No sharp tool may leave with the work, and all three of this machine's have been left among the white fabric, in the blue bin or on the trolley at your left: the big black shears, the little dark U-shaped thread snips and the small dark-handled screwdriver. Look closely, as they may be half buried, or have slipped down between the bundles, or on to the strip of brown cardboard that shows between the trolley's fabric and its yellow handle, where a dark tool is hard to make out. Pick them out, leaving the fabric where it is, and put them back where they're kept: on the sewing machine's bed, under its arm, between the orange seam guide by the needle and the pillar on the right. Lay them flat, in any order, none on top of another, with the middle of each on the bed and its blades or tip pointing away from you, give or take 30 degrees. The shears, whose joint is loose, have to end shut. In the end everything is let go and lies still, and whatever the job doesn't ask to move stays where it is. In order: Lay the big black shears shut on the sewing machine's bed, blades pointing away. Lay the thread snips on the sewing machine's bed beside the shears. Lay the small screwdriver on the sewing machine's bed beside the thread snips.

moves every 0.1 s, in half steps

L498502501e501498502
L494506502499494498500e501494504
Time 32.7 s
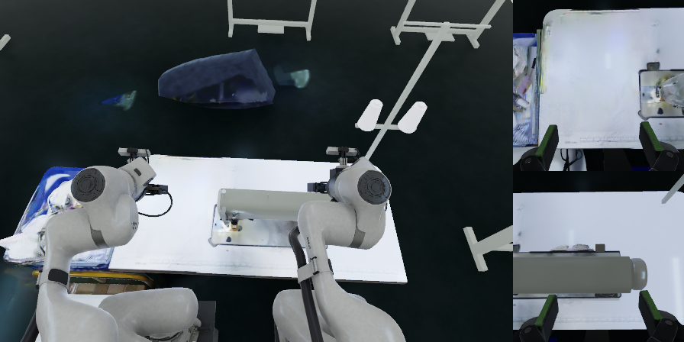C557 R563702365498587549600501502090e552659215 L421706361499589545600501501091e442658214

L485512504498488494500e502488512
L475520507495478491500e502480519
L465528510493468488500e504472527
L454536513493460485500e502464537
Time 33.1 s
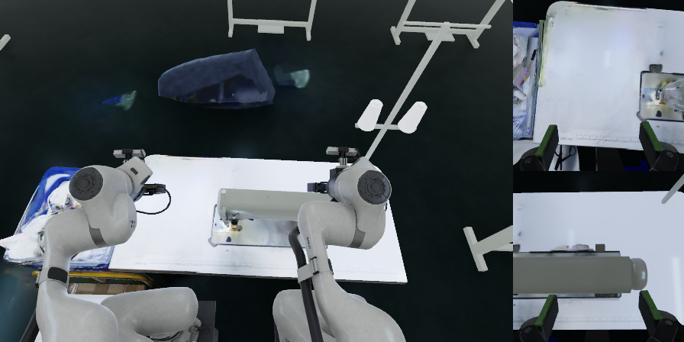C557 R563702365498587549600501502090e552659215 L418709361499590543599496511091e443656216

L444544514492452483500e501456546
L436552513491446482500e500452554
L428558512488440482500e499448562
L422566508487432480500e497444569
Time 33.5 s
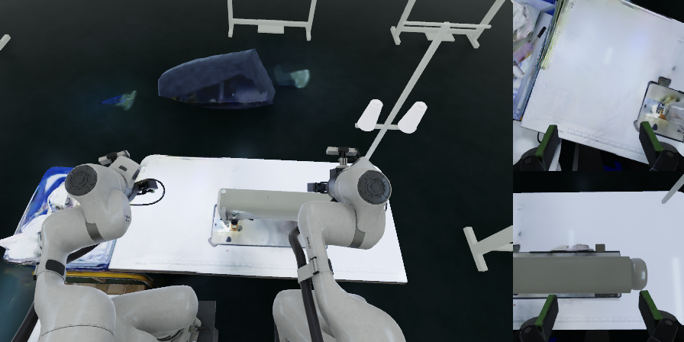C557 R563702365498587549600501502090e552659215 L409717362497593538592488538091e444651222

L415572506485426478500e493442577
L410578503485422478500e491442584
L405582497485418478500e486442591
L400588490484414480500e482444596
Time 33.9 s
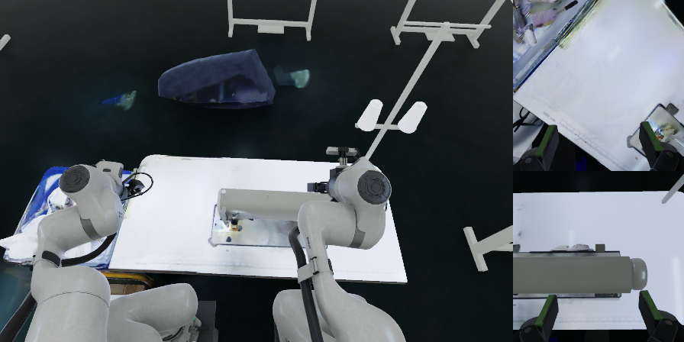C557 R563702365498587549600501502090e552659215 L397729360495596529568482571091e443643232

L397590480483410483500e479446602
L395594474482406484500e474450605
L396596466483404485500e469454609
L395600459482402487500e464460611
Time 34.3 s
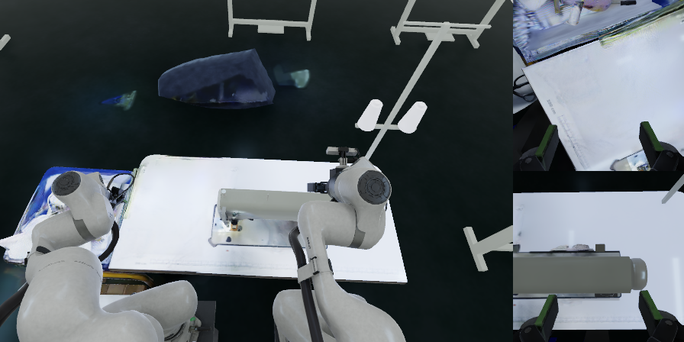C557 R563702365498587549600501502090e552659215 L383744354494598518526484595091e441637245

L396602447483402488500e456466612
L400604439483402491500e452472613
L404602431482404494500e449478610
L410602423479404496500e444484606
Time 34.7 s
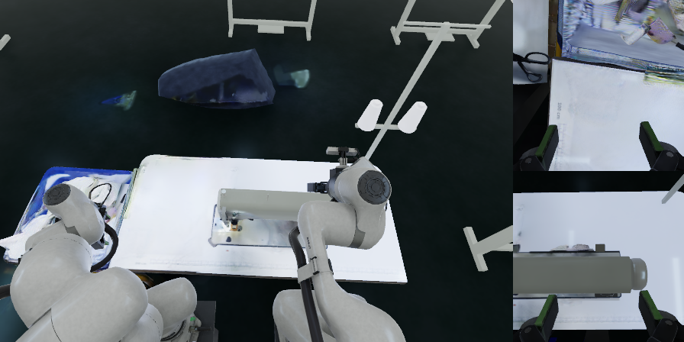C557 R563702365498587549600501502090e552659215 L370760342495600506475493597091e435633259

L415600417480406498500e442490603
L420596413480408501500e439496600
L427592409480412503500e438502596
L435588406480416503500e438506588
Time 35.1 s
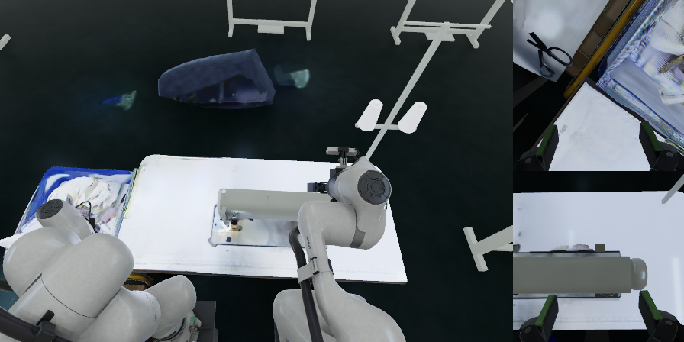C557 R563702365498587549600501502090e552659215 L361775328497600494434503575091e428632272

L443582407481422505500e439512580
L449576408481426508500e439514574
L456570410482432509500e443516566
L461562416482436509500e445518559
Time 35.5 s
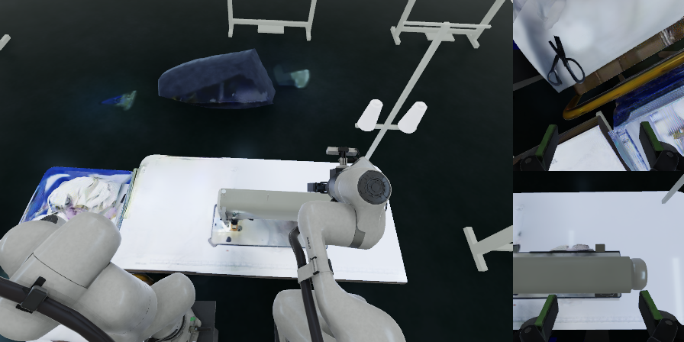C557 R563702365498587549600501502090e552659215 L356786313500599484411508544091e420634281

L466554422483442508500e450520553
L469546430485450510500e455518546
L474538439486458508500e462518538
L478532451489466509500e468516531
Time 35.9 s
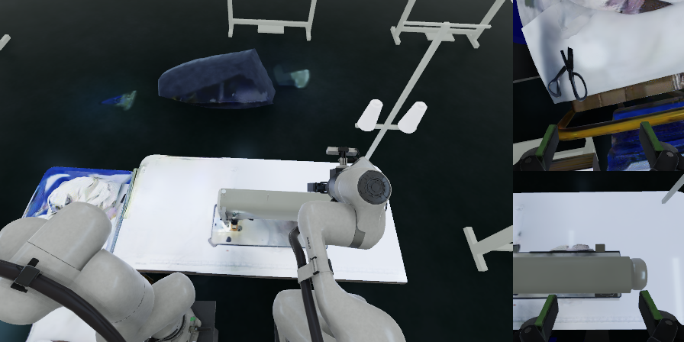C557 R563702365498587549600501502090e552659215 L354793301503597477402508520091e414636287

L481524464491474508500e476512524
L483514475495482507500e483510517
L483506488497490505500e490506510
L485500497498494504500
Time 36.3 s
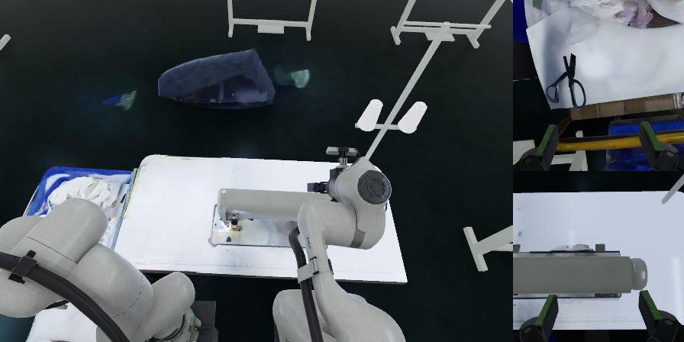C557 R563702365498587549600501502090e552659215 L353796297504597475401507511091e411637290

L487498503
L487496503
L490496503
L491498502
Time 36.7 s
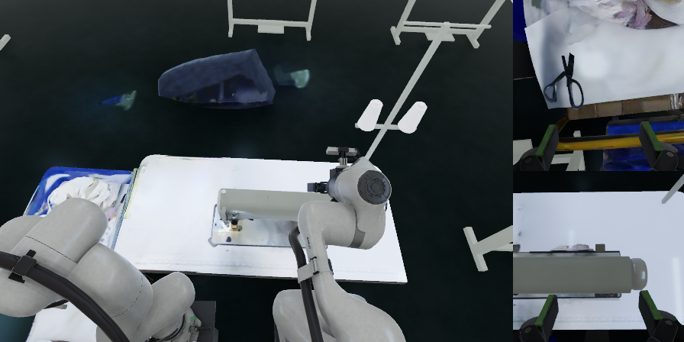C557 R563702365498587549600501502090e552659215 L352796297504597475401507510091e411637290

L493498501
hold
hold
hold
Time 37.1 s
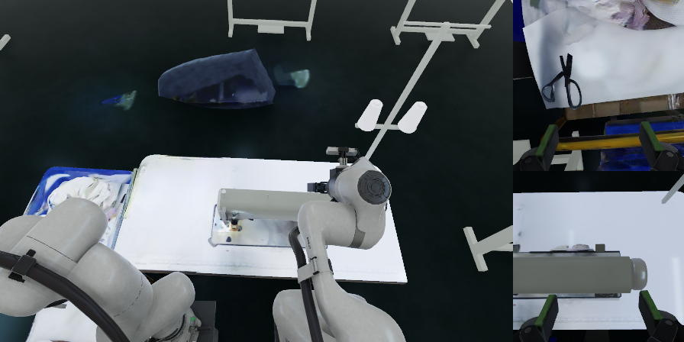C557 R563702365498587549600501502090e552659215 L351796297503597474401506509091e411638290

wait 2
L508512504e496504508
L526540510502502499500e482514532
L552578514504502499500e462532564
L584616512505502496500e442556597
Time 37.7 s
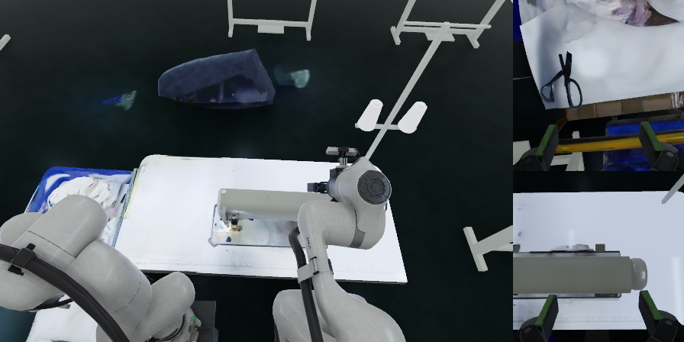C557 R563702365498587549600501502090e552659215 L354801298502597476401505511091e408640295

L608640498503498495500e429578623
L618644475e424598632
L611630452497500500500e429608626
L593602441493502503500e441602606
